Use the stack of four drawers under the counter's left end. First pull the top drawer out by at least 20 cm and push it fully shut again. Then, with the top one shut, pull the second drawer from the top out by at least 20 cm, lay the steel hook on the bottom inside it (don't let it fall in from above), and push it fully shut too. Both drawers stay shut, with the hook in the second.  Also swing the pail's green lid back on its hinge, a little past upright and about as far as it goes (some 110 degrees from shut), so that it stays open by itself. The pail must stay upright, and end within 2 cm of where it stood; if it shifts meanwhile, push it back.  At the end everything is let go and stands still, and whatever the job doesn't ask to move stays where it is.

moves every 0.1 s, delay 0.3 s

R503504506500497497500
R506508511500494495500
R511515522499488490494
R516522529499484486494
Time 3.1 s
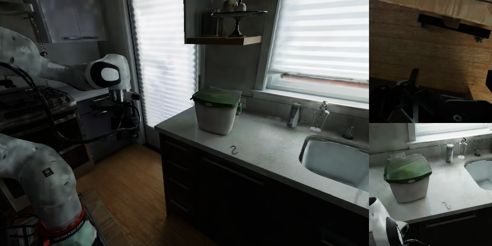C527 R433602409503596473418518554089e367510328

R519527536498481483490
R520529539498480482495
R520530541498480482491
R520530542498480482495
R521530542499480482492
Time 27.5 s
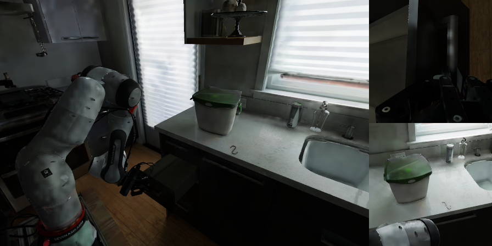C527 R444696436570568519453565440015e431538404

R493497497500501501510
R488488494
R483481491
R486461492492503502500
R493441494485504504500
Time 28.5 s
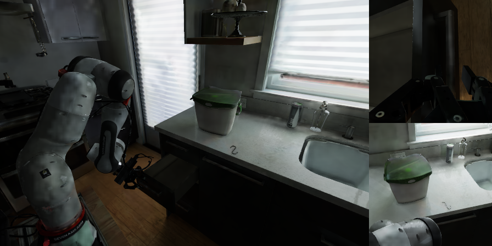C527 R438686438564576504445550434033e426528397

R538451495504522509500
R537459494509526510505
R538461494512529510505
R542460495513530510505
R546459496513530509500
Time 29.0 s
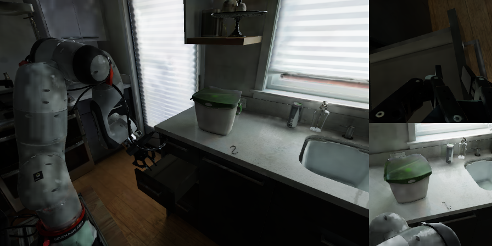C527 R452661443554583487427538442033e416513380

R548459497513530509500
R547460497513530510500
R546461498513530510505
R545462499513530511505
R545463500513530511506
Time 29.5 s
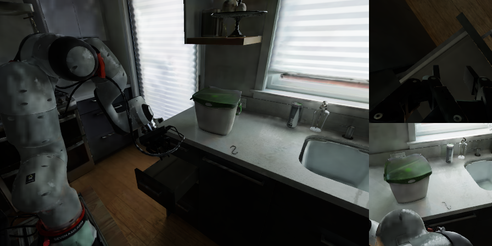C527 R470647445536592486408534483038e413509372

R544464500513530512500
R543467499512530512500
R542470499512530513500
R543476500512529515500
R544481502513530516500
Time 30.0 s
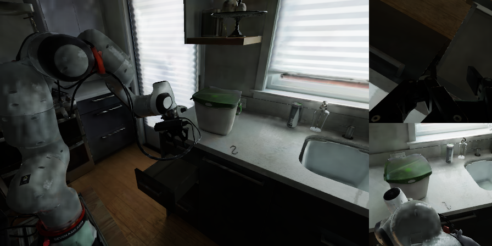C527 R491631448522597496406522527045e415509368

R550486503508521513500
R556489504504513510500
R560494505501507508500
R563498506500504508500
R567502504499501507500
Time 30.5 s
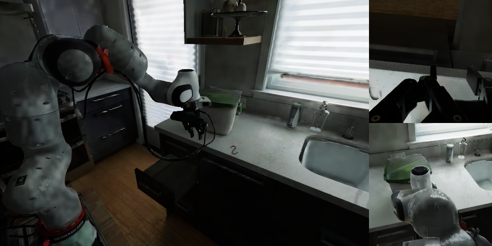C527 R512619448513599508420506559045e422511367

R570505501498499506500
R571507500498498506500
R570507501498498505500
R560506502498498505500
R550506503498498505500
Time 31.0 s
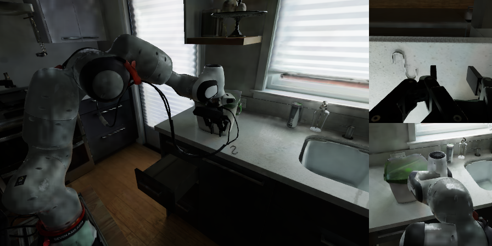C527 R539616448511599510423502564045e439521370

R529505505498498504500
R513504506498498504500
R501503505498498504500
R495501502498498503500
R493500499497498503500
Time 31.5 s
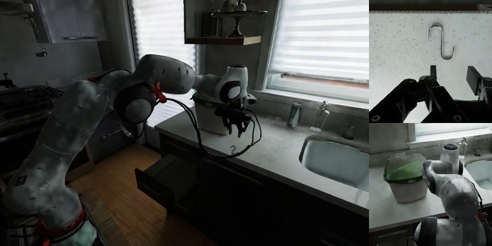C527 R560617447510599510424501565045e453536375

R492500497497498503500
R494501498498498503500
R496502499
R498502499
R499502499
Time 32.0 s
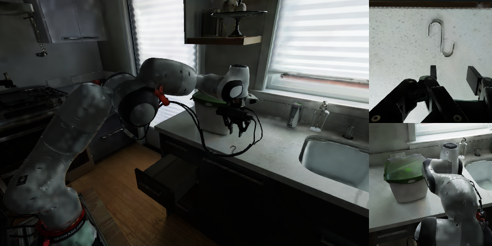C527 R560617448508599509423500564045e455539376

hold
hold
hold
hold
R498513500497500502500
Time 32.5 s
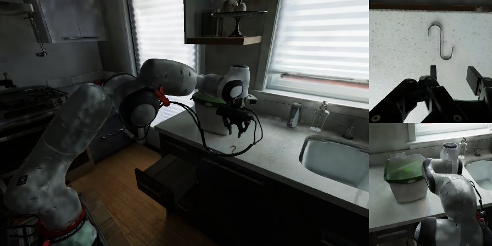C527 R560618448506599508422500563045e455541377

R497527499494500505500
R498540500493500505500
R502548501493500505500
R504542501495500503500
R506532501
R506519500
R506510499
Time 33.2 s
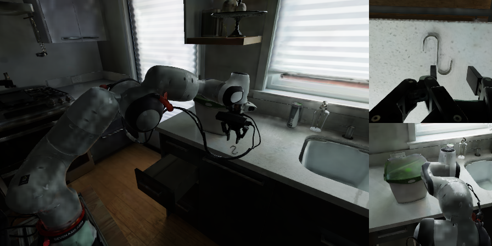C527 R557628447500600502422499562045e457546380

R505505499
R505505499
R504507499
R505509500
R505508500
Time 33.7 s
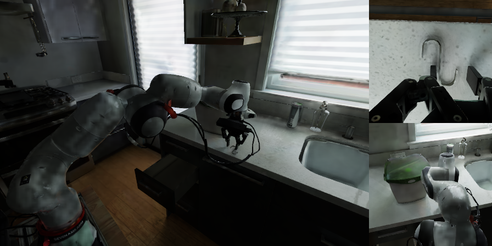C527 R557636447498600500422498562045e459551381

R505506500
R505505500500501497460
R505505500500501497460
R505506501500501497460
R502507502500501498467
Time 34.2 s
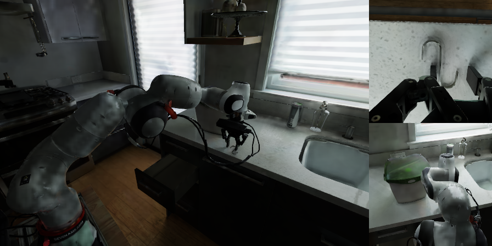C527 R557637447498600500422498562044e460552382

R500507502500501499476
R500507502500501499476
R500507502501501499476
R500507502
R500507501
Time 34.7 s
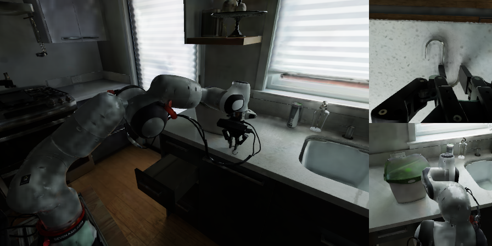C527 R558637447499600499422500562025e460552382

R499507500
R499507500
R498498500
R498489500
R495474495
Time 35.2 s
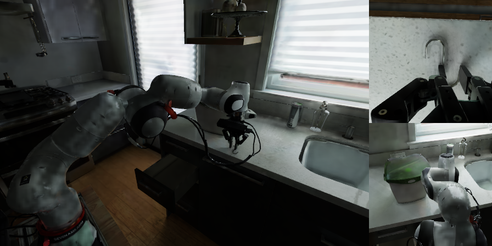C527 R559636447500600500421500562025e459551381

R492459491
R487450486
R481446480
R479457480
R479470483499501503490
R481482488500501504490
R483489492500501504490
R485490494500501504490
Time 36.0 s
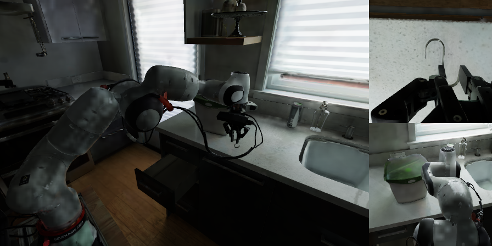C527 R559625445503600500422503562025e457545379

R487489495501501504490
R489488496501501503490
R492489496
R495494498
R497498499
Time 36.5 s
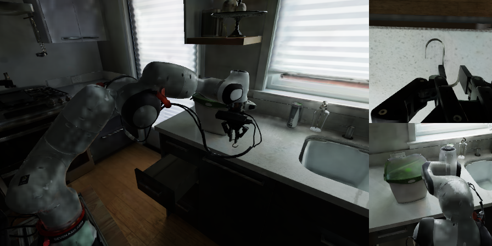C527 R556623443501600499422501562025e455542378

R499502501
R501503501
R502503501
R503501502
R504501502
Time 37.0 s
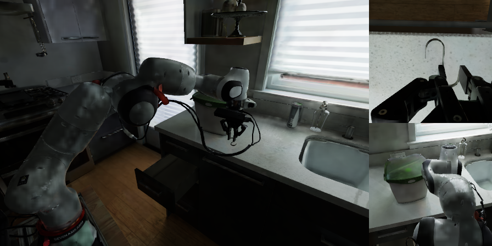C527 R554621442499600500422500563025e454539377

R504501502
R504501502
R504501502
R504501502
R492501509
R480501516
R461502527
R444502533
R431500535
R425498533
R423498530
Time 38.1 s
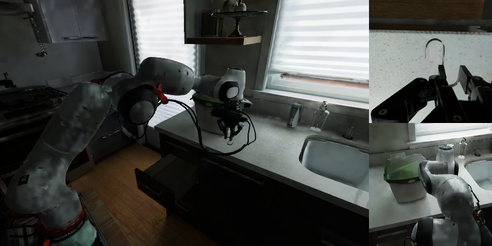C527 R549622448499600501422498563025e452538378

R424498528
R424499526
R425500525
R425500517499494498490
R425500509499487498490
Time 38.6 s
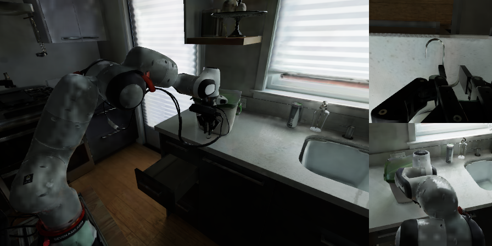C527 R524623465498600501422498562025e443529381

R427499495500474498490
R428498483500464498490
R429497473500456498490
R430497467500452498490
R434501466501450498490
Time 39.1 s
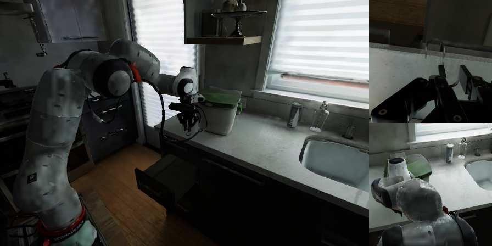C527 R496624475498600500413498549025e432521381

R439506466501450497490
R447521469501457497490
R453534471501464497490
R467552477501477498490
R479565482501486498490
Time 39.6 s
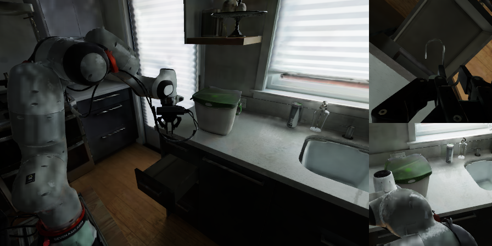C527 R471625470498600500400498493025e419512375

R492574488500492498490
R498580494500494498490
R501584500500497499490
R501587503
R500587504
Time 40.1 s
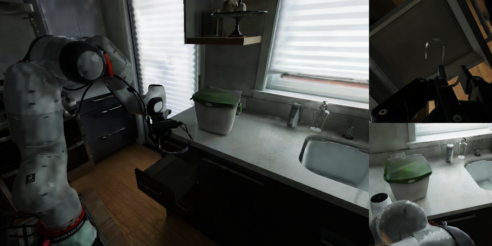C527 R460645463499600499405499470025e419512376

R501586506
R502584508
R504584509
R504580510
R505576510
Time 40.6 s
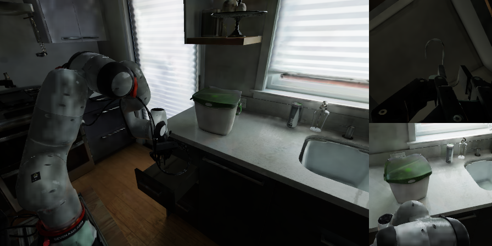C527 R460675461499600499405498469025e433525387

R505566510
R505557509501498498490
R505543509501498497490
R505531508501498497490
R505521507501498497490
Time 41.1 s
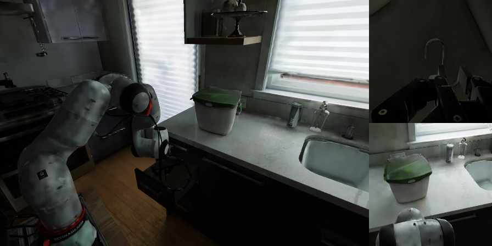C527 R459702461498600499405497469025e441543399

R504516507501498497490
R504514506501498498490
R503514505501498498490
R503511504501498498490
R503508503501498498490
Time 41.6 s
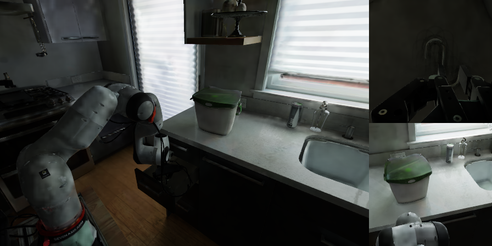C527 R460712462498600499405498469025e443552404

R502506503501498497516
R502504503501498497516
R502504503501498498516
R501503503501498498509
R501503502
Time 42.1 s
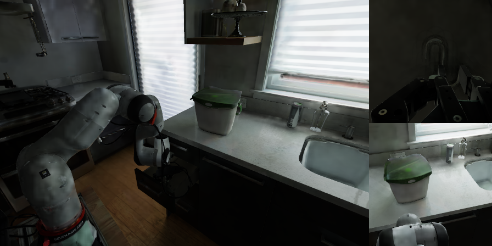C527 R460714462498600499405498470028e444554405

R501503501
R501502501
hold
hold
hold
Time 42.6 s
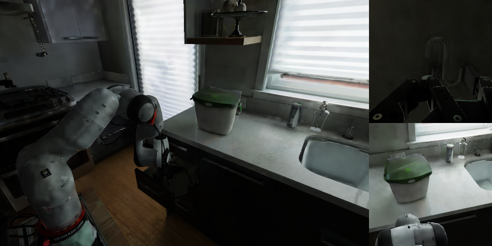C527 R460715463500600500405500468040e443554406

hold
R500486499
R500473499
R499452499
R498433497
R495420491
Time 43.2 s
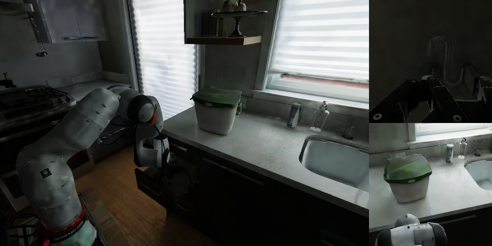C527 R461715464500600500405500468040e443554405

R493414486497500501500
R491420482496499502487
R489430480496498502487
R488452479496498503489
R489472479496498503500
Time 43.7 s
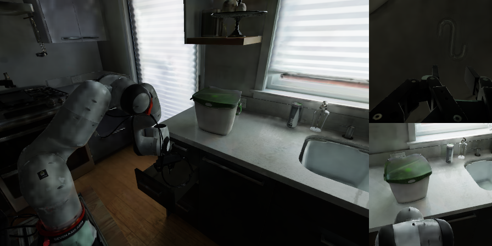C527 R463695468502600503405503469039e441542399

R489486480497498503500
R489493483497497503500
R490494485497497503500
R492493488498497503500
R494492490498498502500
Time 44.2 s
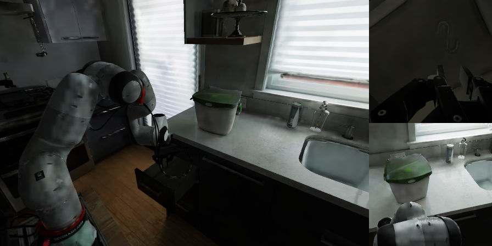C527 R463682467503600502405503470027e437531392

R497492492
R498494495
R498497498
hold
R500502501
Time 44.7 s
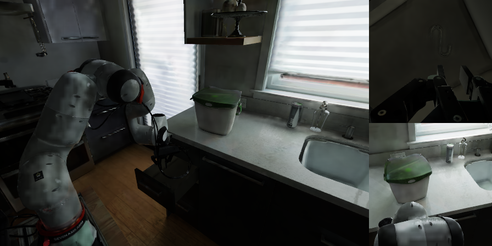C527 R461681464500600500405500468027e436530390

R501503502
R501502502
R501502502
R501502502
R501502502
R501502502
R501502502
R497502496498496499500
R492502490496493498500
R486501482493488496492
R481500475492484493492
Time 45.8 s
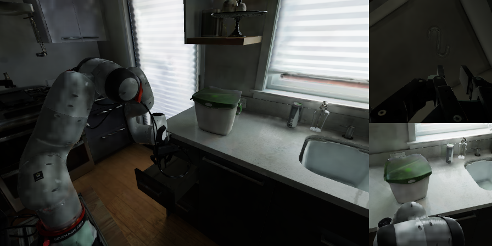C527 R460680463500600500405500467027e435528390

R478497467490480491488
R477493461489477489495
R476489458488477488490
R476487457488477488494
R478489459489478488489
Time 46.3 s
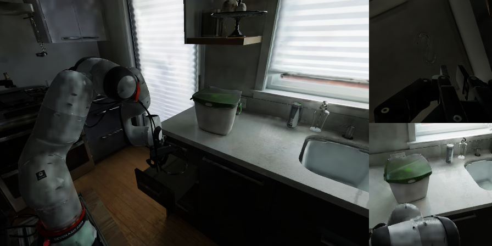C527 R454682457504600491412500452016e432527392

R480491462489478488494
R485503469492483490494
R489514475495489492500
R496523485498494494500
R501530492500498496500
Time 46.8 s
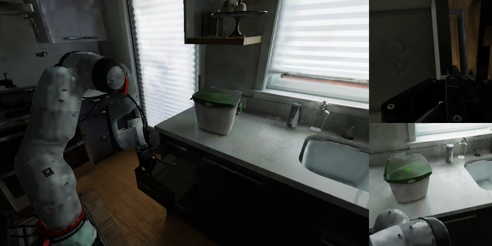C527 R444682444519596479431498427001e423523393

R505527501
R507522509
R508515515503500499500
R508510518504500499500
R508507517503500499500
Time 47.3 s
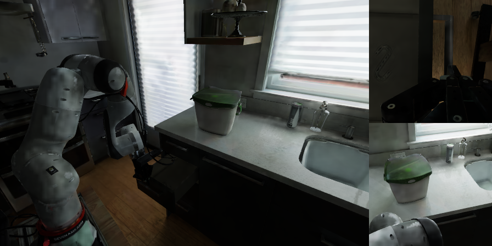C527 R442688437526594476437497422000e422525396

R508506516503500499500
R509506516503500497500
R511505519504500496500
R516505524506500492500
R521504529508500488500
